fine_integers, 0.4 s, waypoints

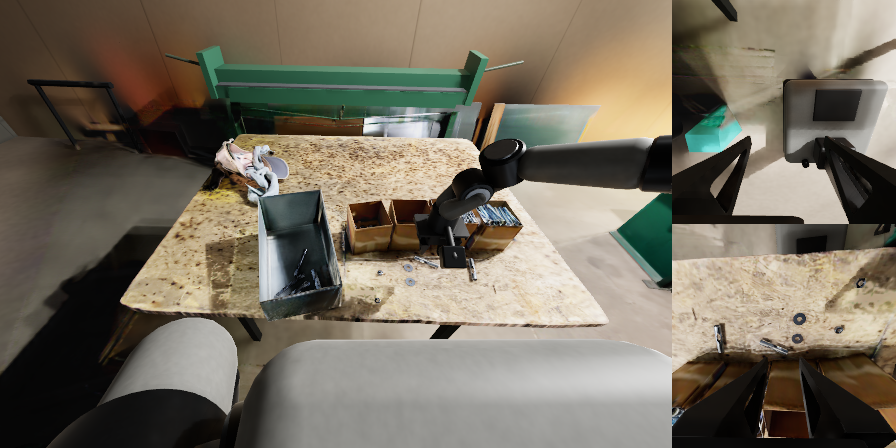R 416 -172 112, 0 -4 -100, 7 100 -4, 37. L 167 234 -341, 14 0 -99, 0 -100 0, 89. Base. Camera 63 60 564, 70 -1 -71, -1 -100 0
41552,-17159,11164,1038,31388,-632,3731,16683,23370,-34116,31296,21,2243,8914,0,0,0

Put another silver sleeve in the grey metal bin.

42933,-30541,5683,3750,31170,-85,3814,16698,23375,-34128,31297,14,2265,8909,-3,-4,-4
